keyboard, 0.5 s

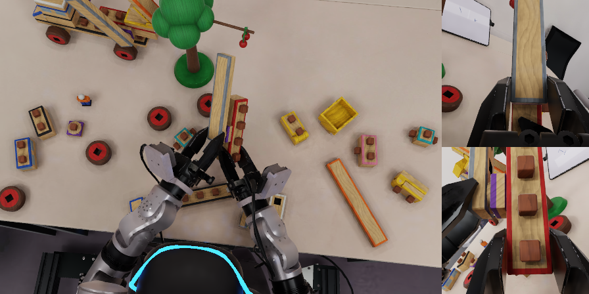R 16 812 223, -40 -6 91, 71 61 35, 32. L -17 759 234, 57 -5 82, 69 -52 -51, 31. Camera 917, 0 96 27, 100 0 0

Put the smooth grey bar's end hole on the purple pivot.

R> d3 f5 w2 k1 e1 z18 L> d1 r2 s3 x31
